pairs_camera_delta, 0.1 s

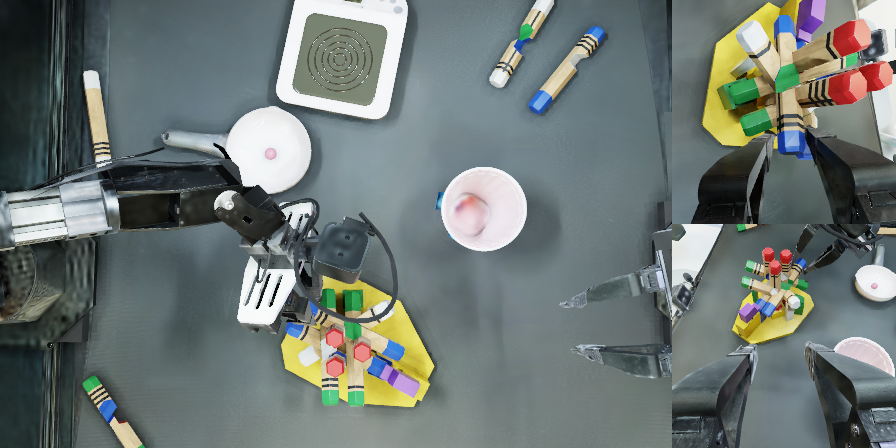R 225 95 587, -81 19 56, -17 -98 7, 35. L -29 100 749, 41 59 69, -26 80 -54, 21. Camera 863, -6 -7 -100

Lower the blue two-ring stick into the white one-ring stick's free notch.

R: position x=+0 y=+0 z=+0 rotation rx=-0.1 ry=+0.0 rz=+0.0 grip=+1 | L: position x=+0 y=+0 z=+0 rotation rx=+0.4 ry=+0.0 rz=+0.0 grip=+17
